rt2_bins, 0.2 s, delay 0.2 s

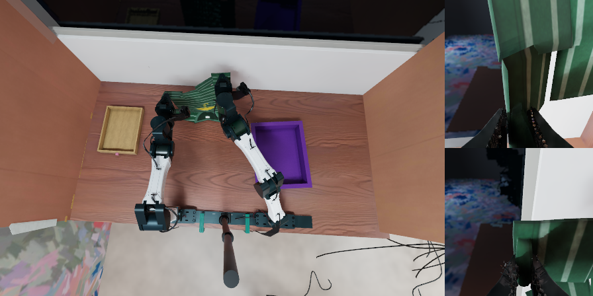R 570 43 414, 99 13 -9, -8 -5 -100, 11. L 497 274 364, 99 9 -8, -8 1 -100, 15. Camera 73 19 1164, 26 1 -97, 4 -100 0

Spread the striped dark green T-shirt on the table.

0 115 135 115 125 147 133 255 112 135 119 126 146 132 255
